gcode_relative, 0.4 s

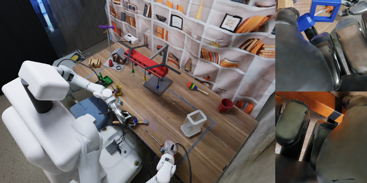R 357 -388 10, 0 17 -99, -100 0 0, 14, tips -39 -149 239, -39 -172 240, -18 -139 143, 9 -133 147, 29 -139 138. L 349 -124 38, 70 -67 -26, -69 -72 0, 13, tips -11 163 229, -13 184 229, 1 151 133, 23 148 131, 42 154 122. Camera -56 -562 1185, 42 43 -80, 72 -70 0

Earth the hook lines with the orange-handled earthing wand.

T1 G91 G1 X-0.7 Y0.0 Z15.5 A0.0 B0.0 C0.0 S0.0
T2 G91 G1 X0.3 Y-0.1 Z0.2 A0.0 B0.0 C0.0 S0.0
